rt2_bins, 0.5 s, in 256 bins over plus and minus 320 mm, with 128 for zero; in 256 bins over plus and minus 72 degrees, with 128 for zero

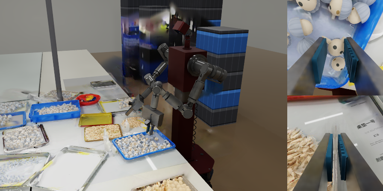R 450 -62 32, 63 -20 -75, -30 -95 0, 6. L 405 295 45, 11 -11 -99, 40 -90 14, 21. Camera 942 1681 839, -32 -88 -34, -94 34 0

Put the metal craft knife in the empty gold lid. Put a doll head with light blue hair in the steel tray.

0 128 128 136 128 128 128 255 128 128 135 128 128 127 204
